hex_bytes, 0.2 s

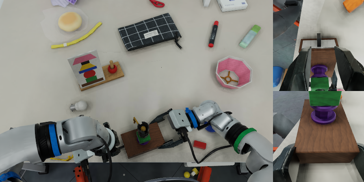R 61 650 167, -87 37 -32, -35 0 94, 70. L -59 613 130, 23 97 9, -32 -1 95, 32. Camera 671, 0 90 44, 100 0 0

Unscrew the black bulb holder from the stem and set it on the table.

80F7ED80B81F8097FB4DD68B7DB6487BB8A168F715
